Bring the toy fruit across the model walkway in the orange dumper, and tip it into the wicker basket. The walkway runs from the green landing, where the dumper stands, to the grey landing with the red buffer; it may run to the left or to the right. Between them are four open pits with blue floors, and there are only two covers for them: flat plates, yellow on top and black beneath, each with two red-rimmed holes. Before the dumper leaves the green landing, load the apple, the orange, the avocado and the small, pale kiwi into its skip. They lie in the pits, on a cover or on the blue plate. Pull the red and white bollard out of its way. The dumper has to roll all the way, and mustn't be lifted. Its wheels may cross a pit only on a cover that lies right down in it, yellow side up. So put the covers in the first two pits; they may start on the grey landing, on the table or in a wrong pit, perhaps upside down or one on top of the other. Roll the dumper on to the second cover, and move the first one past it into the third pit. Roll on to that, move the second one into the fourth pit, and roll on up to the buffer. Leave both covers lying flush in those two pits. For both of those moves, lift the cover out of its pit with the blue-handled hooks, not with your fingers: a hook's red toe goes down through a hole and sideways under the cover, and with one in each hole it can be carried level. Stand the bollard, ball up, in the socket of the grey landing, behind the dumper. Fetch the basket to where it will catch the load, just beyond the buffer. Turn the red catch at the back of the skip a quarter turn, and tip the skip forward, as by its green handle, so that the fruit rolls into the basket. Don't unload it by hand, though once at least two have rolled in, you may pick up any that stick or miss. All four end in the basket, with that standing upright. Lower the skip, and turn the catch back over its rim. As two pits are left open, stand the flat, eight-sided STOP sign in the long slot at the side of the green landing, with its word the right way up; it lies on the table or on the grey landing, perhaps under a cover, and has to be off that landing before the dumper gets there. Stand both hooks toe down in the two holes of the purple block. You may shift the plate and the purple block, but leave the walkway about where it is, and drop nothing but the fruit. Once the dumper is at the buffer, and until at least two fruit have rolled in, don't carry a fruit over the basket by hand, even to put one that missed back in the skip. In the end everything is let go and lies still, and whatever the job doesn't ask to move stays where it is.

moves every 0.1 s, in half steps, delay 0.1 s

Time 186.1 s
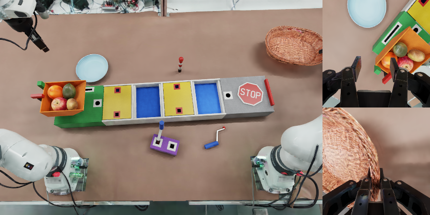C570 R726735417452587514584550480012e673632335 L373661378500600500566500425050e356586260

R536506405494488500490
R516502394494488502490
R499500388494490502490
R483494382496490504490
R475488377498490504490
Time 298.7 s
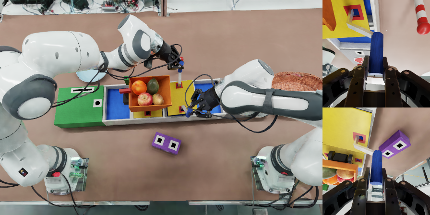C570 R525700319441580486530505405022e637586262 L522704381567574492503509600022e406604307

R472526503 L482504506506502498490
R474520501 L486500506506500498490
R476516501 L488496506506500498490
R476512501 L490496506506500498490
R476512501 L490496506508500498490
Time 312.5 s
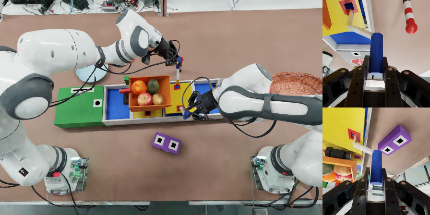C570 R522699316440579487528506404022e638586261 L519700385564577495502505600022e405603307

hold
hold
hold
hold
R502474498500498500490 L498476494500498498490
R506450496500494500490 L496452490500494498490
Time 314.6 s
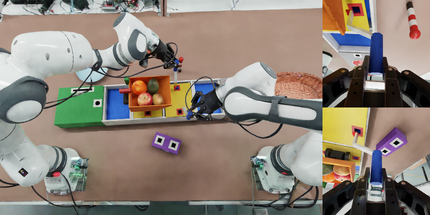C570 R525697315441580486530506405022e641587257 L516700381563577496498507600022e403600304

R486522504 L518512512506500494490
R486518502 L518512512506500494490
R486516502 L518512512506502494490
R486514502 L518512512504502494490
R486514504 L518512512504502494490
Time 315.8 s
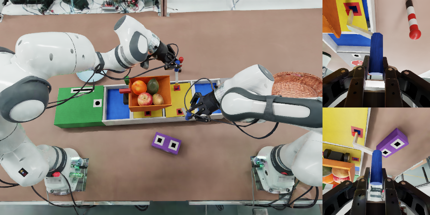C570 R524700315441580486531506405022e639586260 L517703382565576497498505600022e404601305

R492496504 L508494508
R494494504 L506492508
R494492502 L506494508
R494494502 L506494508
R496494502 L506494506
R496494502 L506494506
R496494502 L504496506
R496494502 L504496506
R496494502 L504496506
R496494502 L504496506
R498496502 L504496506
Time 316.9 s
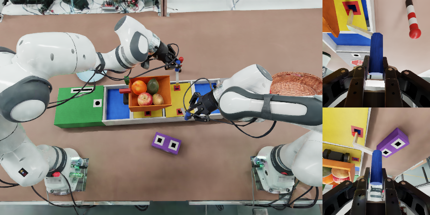C570 R524700316441579486530506405022e638586261 L518703382565576497498505600022e404602305

L504496506
L504496506
L504498504
hold
hold
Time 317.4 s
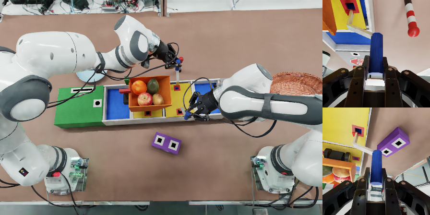C570 R523700316441579486530506405022e638586261 L518702383566575498498505600022e404602306

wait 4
R496504496 L500504496500504500490
R492506494 L500510494500506498490
R490508494498502500490 L500510494498506498490
R488510496500504500490 L498508494
R490508500 L498502496
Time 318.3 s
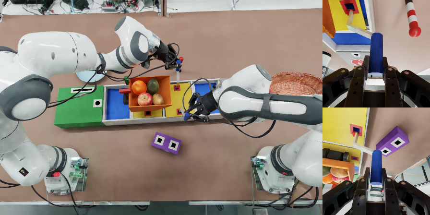C570 R523701315440579485530505405022e637586262 L518703383566575497500504600022e405602306

R494506502 L500498496
R496504502 L500496494
R496502502 L500498494
R496500502 L498498494
R496500502 L498498494
L498498494
L498498492
L498498492
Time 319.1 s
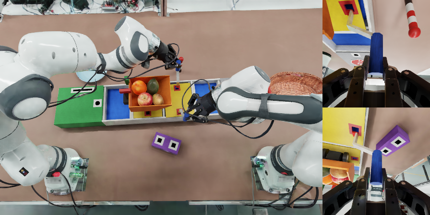C570 R522701315440579486529505405022e637586262 L519703383566575497500504600022e405602306

L498498494
L498498496
L498498496
hold
hold
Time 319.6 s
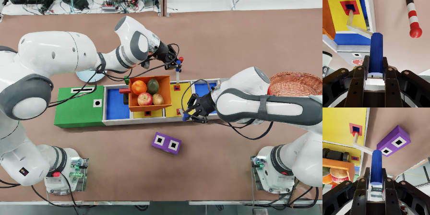C570 R522701315440579487529506405022e636586262 L518703382566575496501505600022e405602307

hold
hold
hold
hold
hold
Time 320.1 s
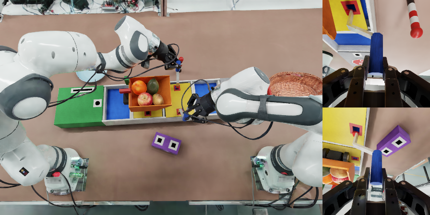C570 R522701315440579487529506405022e636586262 L518703382566575495501505600022e405602307

hold
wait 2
R500506500 L500504498
R500510498 L500510498
R500516498 L500514498
R500520500 L498520500
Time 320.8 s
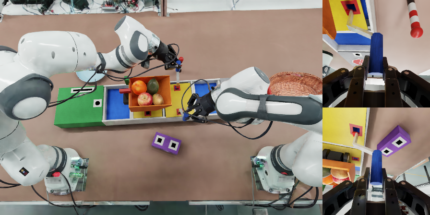C570 R522702315440579487528505404022e636586263 L519703382567574495501505600022e405603307

R500522500 L498526500
R500524500 L498530500
R500522500 L500530500
R500520500 L500530500
R498520498 L500528502
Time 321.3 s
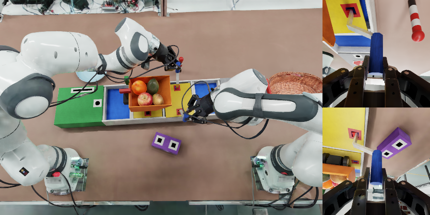C570 R522706315440579487527504404022e633586265 L518706382567574494502506600022e405603308

R498520498 L500530500
R496516498 L502526502
R496510496 L502522502
R496506496 L502516504
R496502496 L502512504
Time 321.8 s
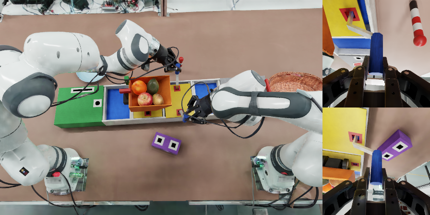C570 R522708316440579486527504404022e631585266 L518709381566574493502507600022e406604308

R498502496 L502510506
R498502496 L502510506
R500502494 L502510506
R500502494 L502510506
R500502494 L502510506
R500502494 L500508504
R500502494 L500506504
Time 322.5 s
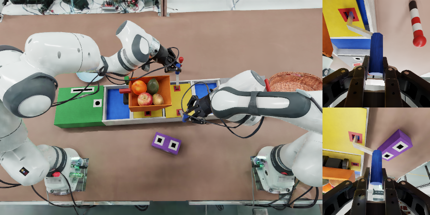C570 R522708315440579487527504404022e631585266 L518710382566575495501506600022e406604309

R500502496 L500504502
hold
hold
hold
R502502508 L500500494
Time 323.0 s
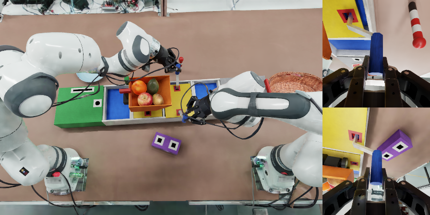C570 R521708315440579487529506404022e631585267 L518710382566575495501506600022e406605309

R502500514 L500500488
R500500514 L498500488
R498496514 L496496484
R496492516 L494494482
R496486514 L494486484
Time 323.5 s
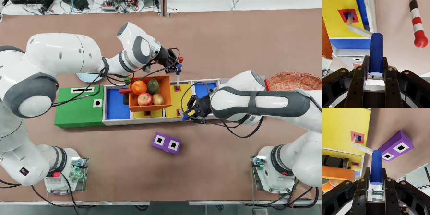C570 R522708316440579487528506404022e631585267 L519710381566575495501505600022e406605309

R498480510 L494478484
R500482508 L494478486
R500484508 L494478486
R502486508 L494478484
R502486508 L494478484
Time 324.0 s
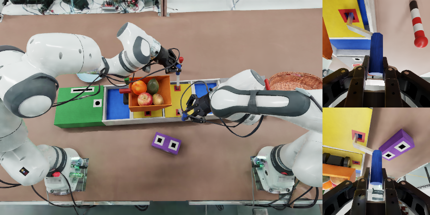C570 R521707317440579487529507404022e631585267 L519710381567575496501505600022e406604308

R504486508 L494478484
R504486508 L494478484
R504486508 L494478484
R504488508 L494480484
R504488506 L494486486
R504490506 L494496488
R504490502 L494504494
R506492502 L494508498
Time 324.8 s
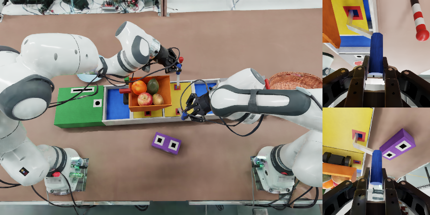C570 R521707317440579487529507405022e631585267 L519706379567574496502504600022e405603306

R506492502 L494510500
R506492502 L494508500
R506492502 L496508500
R506492502 L496508500
R506492502 L496508500
R504492500 L496508500
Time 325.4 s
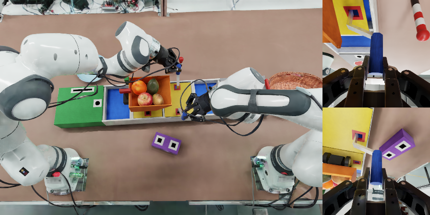C570 R521707318440579487529506404022e631585267 L519706379567574496502504600022e405603306

R504494500 L496508500
R504494498 L496508500
R504494500 L496508500
R504494500 L496506500
R504494500 L498506500
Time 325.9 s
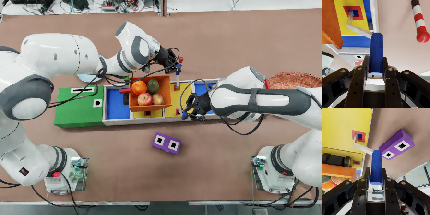C570 R521707318440579486529505404022e631585267 L519707379567574496501505600022e405603306

R504494500
R504494500
R504494500
R504494500
R504496500
R504498500
R506500500
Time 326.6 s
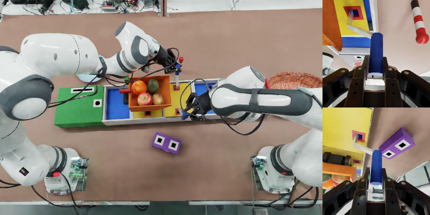C570 R521705318440579486529505404022e632585267 L518707379566575496501505600022e405603306

R506502500
R506502506 L502500500
R506500512 L504498502
R506500514 L504496504
R504496518 L504494508
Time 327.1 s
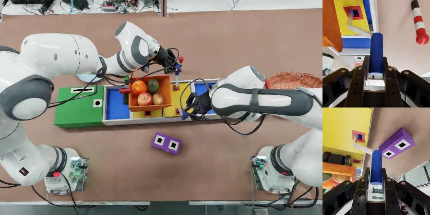C570 R521705318440579486529505405022e632585267 L518707379566575495501505600022e405603306

R502494520500502500490 L506492510
R500494518 L508492508
R498494514 L508494506
R496496512 L508496504
R494496510 L508496502
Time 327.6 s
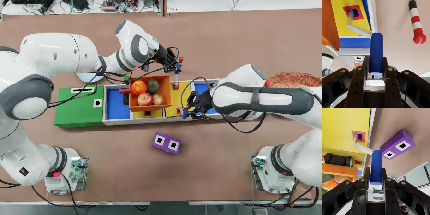C570 R522705319441579486529505404022e632585267 L518707380566575495501505600022e405603306

R494496510 L508496502
R494496510 L508496502
R494496510 L508496502
R494496510 L508496502
R494496510 L508498502
R496498508 L508500500
R496500506 L506502498
R498502506 L504504498
R498502504 L504506498
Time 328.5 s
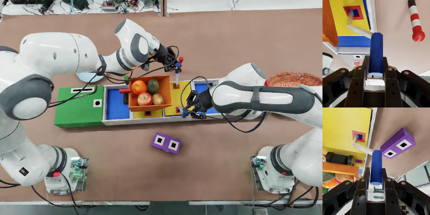C570 R521704320440579486529505404022e632585267 L518706381566575496501505600022e405603307

R500504504 L504506496
R500504504 L504506496
R500504504 L504506496
R500504504 L504506496
R500504504 L504506496
R500504504 L504506498
R500504504 L504506498
R500504504 L504504498
R500504504 L504502498
R500504504 L504502498
R500504504 L504500496
R500504504 L504500496
R500504504 L502500496
R498504504 L502500496
R498504504 L502500496
R498504504 L502500496
R498504504 L502500496
R502498500 L506496498
R504494498 L508492502
R504494498 L508492502
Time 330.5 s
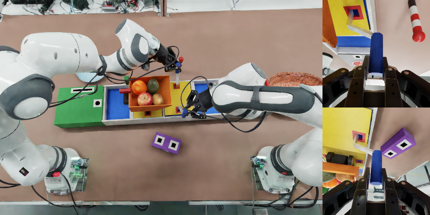C570 R521704320440579486529505404022e632585267 L519706381566575495501505600022e405603307

R504492498 L504496500
R504492498
R504492498
R504492498
R504492498
R504492498
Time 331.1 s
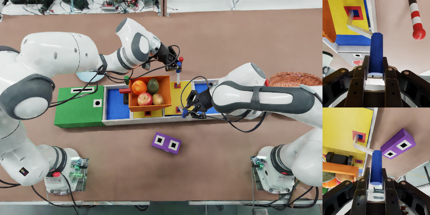C570 R521704320440579486529505404022e632585267 L519705381566575495501505600022e405603307

R504492498
R504492498
R504492498
R504494498
R504496498
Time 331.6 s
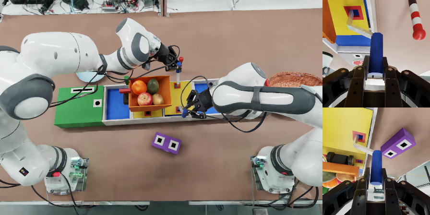C570 R521704320440579486528505404022e632585266 L519705381566575495501505600022e405603307

R504498498
R506502498
R506502498
R506502498
R510508498 L504504500
R514512498 L506508500
R514520498 L506516500
R512526498 L504522502
R508530500 L504526502
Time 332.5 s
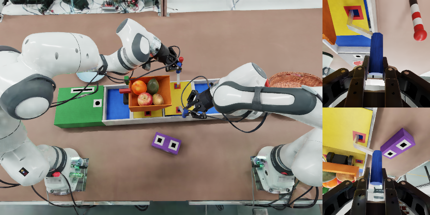C570 R522704320441579486528504404022e633585266 L519707381566575495501506600022e406604307

R504534502 L504526504
R502530504 L506518506
R498534504 L504518506
R494536504 L504520506
R492538504 L502520506
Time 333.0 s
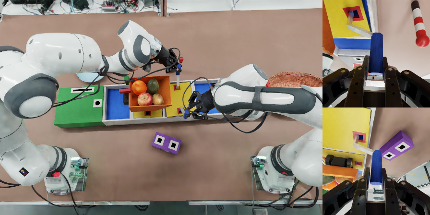C570 R523706319440579486528504404022e633585266 L519710381565576494501507600022e407605308

R488538504 L500520508
R484538502 L496518508
R480536502 L494516508
R474536499 L490514508504502496490
R476536499 L490512508506502496490
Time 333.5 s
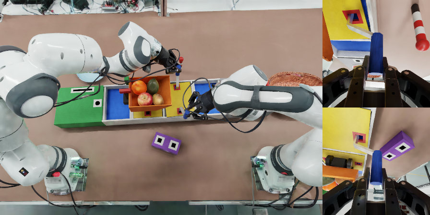C570 R523707320440579486528505404022e632585267 L519711381565576494501508600022e407605309

R476534499 L490512506506502496490
R478534502 L492510506506502496490
R478532502 L492510508506502496490
R478532502 L492508508504500496490
R480530502 L492508508504500496490
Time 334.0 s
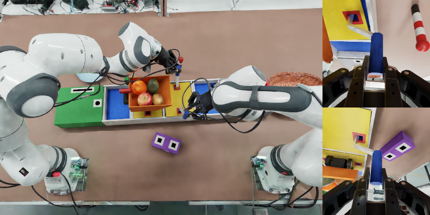C570 R523707319440579486528505404022e631585268 L519712381565576494501507600022e407605309

R480530500 L492508508504500496490
R480530500 L492508508504500496490
R480530500 L492508508506500496490
R480530500 L492506506506502496490
R482530500 L494504504506502498490
R482530500 L496502504506502498490
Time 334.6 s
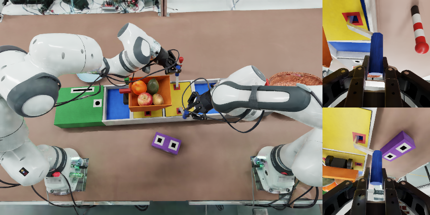C570 R522708320440579487528505404022e631585268 L518713381566575494501507600022e407606309

R482528498 L496500504
R484526498 L496500504
R486524498 L496500502
R488522496
R488522496
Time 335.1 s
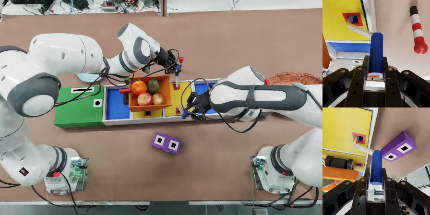C570 R522709320440579487528505404022e630585269 L518713381565575494501507600022e407606309

R488520496
R488520496
R488520496
R488518496
R488518494 L498498502
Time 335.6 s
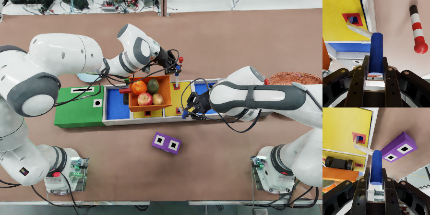C570 R522709320440579487528505404022e629585269 L518713381566575495501506600022e407606309

R488518494 L498498502
R488518494 L498496502
R488518494 L498496502
R488518494 L498496502
R488518494 L498496502
R488516494 L498496502
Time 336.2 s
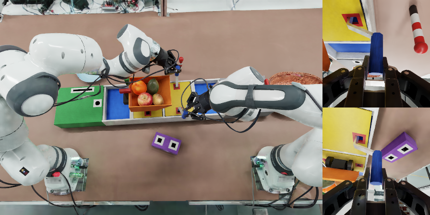C570 R522709320440579487528506404022e629585270 L518713381566575495502505600022e407606310

R490514494 L498496502
R492510494 L498496502
R494506494 L498496500
R496504494 L498496500
R496504494 L498496500
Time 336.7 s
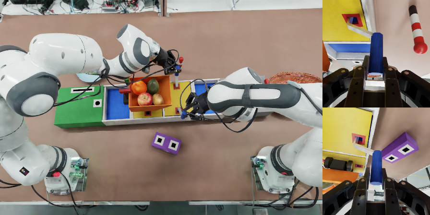C570 R521711320440579487528506404022e627585271 L518713381566575495502505600022e407606310

R496504494 L498496500
R496504494 L498496500
R496504494 L498496500
R496504494 L498496500
R496504494 L498496500
R496504494 L498496500
R498502494 L498496500
R498500494 L498496500
R498500494
R498498494
R500498494
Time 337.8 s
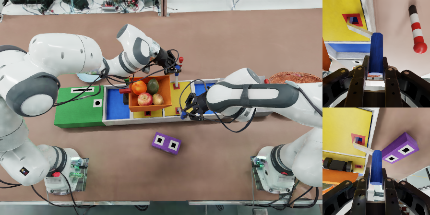C570 R520711320440579487528505404022e626585271 L518713381566575495502505600022e407605309

R500498494
R502498488502502498490 L502500506
R504498482 L504500512500500502490
R506496482 L504500512
R508490482 L506498516
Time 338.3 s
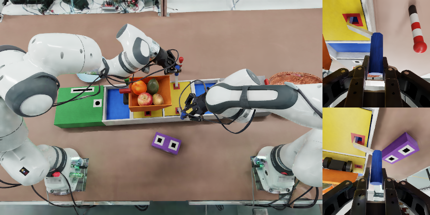C570 R520712320441580488528507404022e626586271 L518713381566575495501505600022e407605309

R510484482 L506498520500502504490
R510480482 L506496522
R510480482 L505492524
R510480482 L505488524
R510480482 L506492522
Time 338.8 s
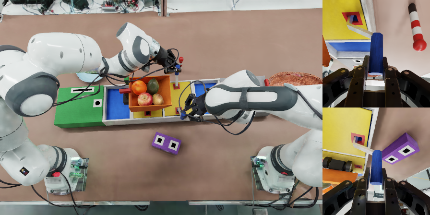C570 R520712319441580489528507404022e626586271 L518711382566575494503505600022e406605309

R510480482 L504496520500498506490
R510482482 L504500518500498506490
R512484482 L504502518500498506490
R512488484 L504502516500498506490
R514492488 L504502516
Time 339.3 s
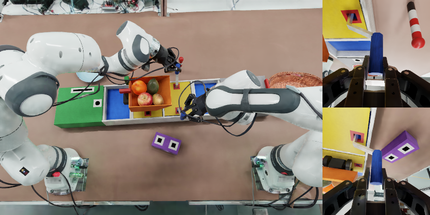C570 R519710318440580489527507404022e627585270 L518711382566575494503505600022e406605309

R514496490 L504502516
R514498490 L504502516
R514500490 L504502516
R514500490 L506502516
R514500492 L506504512
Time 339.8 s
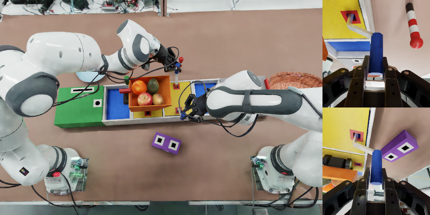C570 R519709318440580489527507404022e628585269 L518710383565576495503505600022e406605309

R514500492 L506508508
R512500494 L504510506
R510500494 L504512506
R508500496 L504512506
R508500498 L504512504
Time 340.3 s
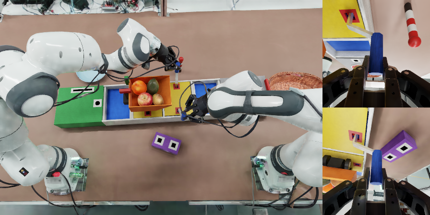C570 R520709318441580489527507404022e629585269 L518710384564576495502505600022e407605309

R508500498 L506512504
R508500498 L506512504
R508500498 L504512504
R508500498 L504512506
R506500498 L504512506
R506498500 L504512506
R504500502 L504512506
L504512506
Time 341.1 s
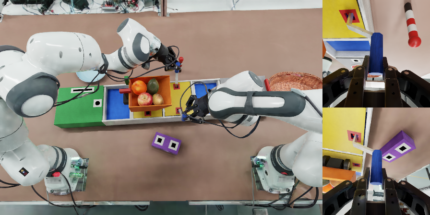C570 R521709317441580488528506404022e629585268 L518710384564576495502505600022e407605309

L504512506
L504510506
L504508504
L504504504
L504500502
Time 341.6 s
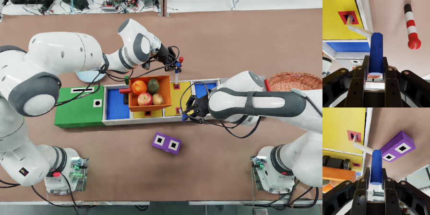C570 R521709317441580488528506404022e630585268 L518711384564577495502505600022e407606310

L504498500
L502496500
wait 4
R502500500 L500492500
R504500498500496504490 L500486500500498498490
R506500496500496506490 L500480500
R508498494500494508490 L498476500500496498490
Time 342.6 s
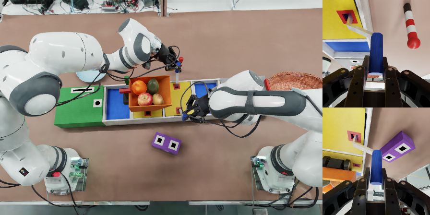C570 R521709317441580487528506404022e630585268 L519711385564576495502505600022e407606310

R506498496500496506490 L496468498
R504498496500498506490 L494460498
R502498496 L492446496
R502498494 L490432494
R502492494 L490440494
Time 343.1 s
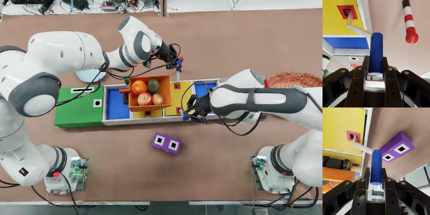C570 R522710317440579486529505405022e630585268 L520706386565576496500505600022e407605309

R502486494 L488454494
R502480494 L488474490
R502474494 L488488488
R500466496 L488492488
R500462496 L488492488
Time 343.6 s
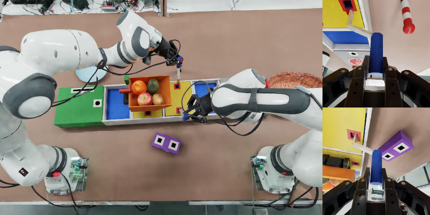C570 R522707317439578486530506405022e632585267 L520701386565576496500505600022e406604308

R500470496 L488492488
R500472496 L488492488
R502476496 L488492488
R502476498 L490494490
R500474498 L492496494
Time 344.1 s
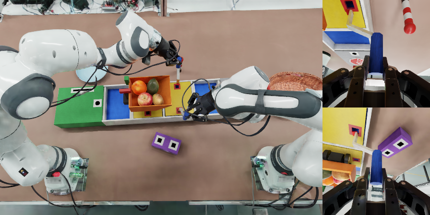C570 R522703317439578486530506405022e635586264 L519701385565576496500505600022e405603307

R500474498 L496500496
R500474498
R498480496
R498486496
R498490496
